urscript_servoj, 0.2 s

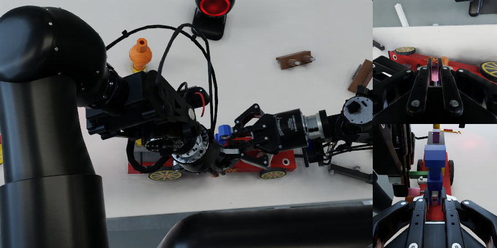R joints 73 -23 -39 73 75 35 -26, 313 -35 99, 1 87 -50, 100 0 1, 21. L joints -97 8 39 -98 -1 -4 6, 260 -19 99, -1 -51 -86, 2 86 -51, 12. Camera 3 197 883, 41 -18 -89, -9 -98 16
servoj([1.2667, -0.3955, -0.6867, 1.2713, 1.3173, 0.6086, -0.4464]) # right
rq_move(195) # right
servoj([-1.6922, 0.1337, 0.6720, -1.7152, -0.0232, -0.0649, 0.1130]) # left
rq_move(219) # left

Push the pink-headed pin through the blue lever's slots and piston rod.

rq_move(255) # right
servoj([-1.6935, 0.1306, 0.6713, -1.6847, -0.0268, -0.0890, 0.1190]) # left
rq_move(255) # left
